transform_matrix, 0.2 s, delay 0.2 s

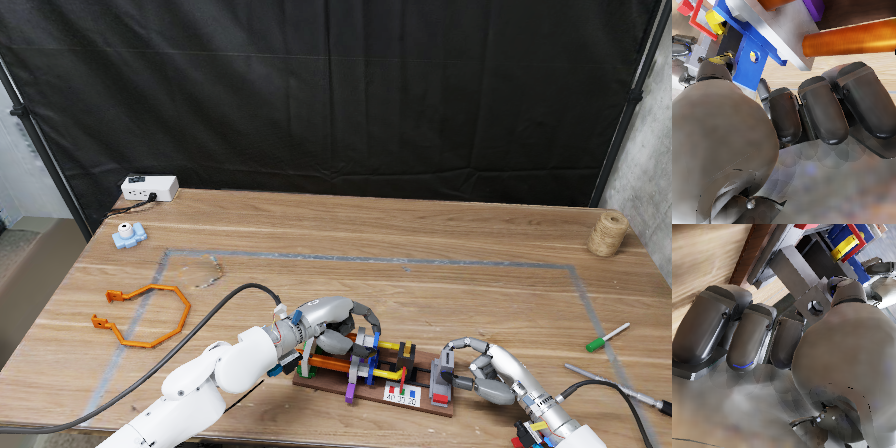R 409 -148 78, 16 87 -47, -98 17 -2, 32, tips -73 -143 230, -71 -184 231, -31 -138 134, -12 -143 127, 7 -146 125. L 433 -11 106, -12 -69 -71, 99 -17 1, 28, tips -52 152 219, -53 192 221, -18 147 127, 0 152 117, 17 159 112. Camera -65 50 836, 75 2 -66, 4 -100 1
right matrix: -0.066 -0.985 0.162 0.409 -0.464 0.174 0.869 -0.148 -0.883 -0.018 -0.468 0.078; gripper: 0.032; thumb: -0.073 -0.143 0.230; index: -0.071 -0.184 0.231; middle: -0.031 -0.138 0.134; ring: -0.012 -0.143 0.127; little: 0.007 -0.146 0.125
left matrix: 0.126 0.985 -0.116 0.433 0.703 -0.172 -0.690 -0.011 -0.700 0.005 -0.715 0.106; gripper: 0.028; thumb: -0.052 0.152 0.219; index: -0.053 0.192 0.221; middle: -0.018 0.147 0.127; ring: 0.000 0.152 0.117; little: 0.017 0.159 0.112

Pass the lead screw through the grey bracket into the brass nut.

right matrix: -0.066 -0.985 0.162 0.408 -0.465 0.174 0.868 -0.148 -0.883 -0.018 -0.469 0.078; gripper: 0.046; thumb: -0.073 -0.141 0.230
left matrix: 0.126 0.985 -0.118 0.432 0.703 -0.172 -0.690 -0.010 -0.700 0.004 -0.714 0.106; gripper: 0.015; thumb: -0.052 0.152 0.220; ring: 0.000 0.153 0.117
